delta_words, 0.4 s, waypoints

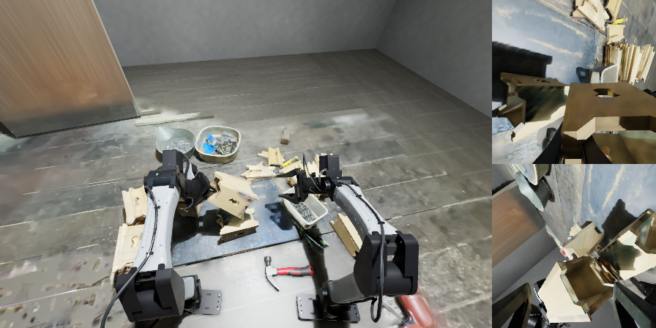R 142 631 460, -84 44 32, 14 74 -65, 71. L -108 612 415, 53 74 40, 65 -67 36, 12. Camera 862, 1 75 67, 100 -2 0

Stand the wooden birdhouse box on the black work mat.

R left 15 down 30 near 5 tipnear 14 cw 3 tipright 7 open 7 L left 50 up 10 near 40 cw 2 tipleft 15 close 12
